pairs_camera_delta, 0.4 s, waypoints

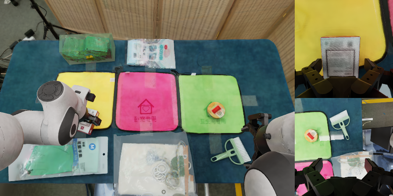R 265 131 501, -1 34 94, -10 94 -33, 85. L -260 98 814, 1 36 93, 96 27 -11, 85. Camera 824, 0 -36 -93

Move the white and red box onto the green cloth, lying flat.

L: position x=-3 y=-2 z=+13 rotation rx=+0.0 ry=-0.5 rz=-0.3 grip=-40
